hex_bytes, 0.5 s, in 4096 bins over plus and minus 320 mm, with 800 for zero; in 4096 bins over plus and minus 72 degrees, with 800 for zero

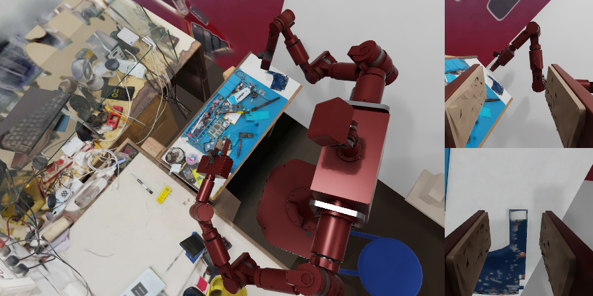R 220 1380 865, 0 100 -1, 30 1 95, 29. L 3 1156 381, 34 0 94, 66 -71 -24, 37. Camera 1438, 0 96 30, 100 0 0

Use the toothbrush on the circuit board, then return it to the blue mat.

71259D7E97EF8075279C180080080080080080081A
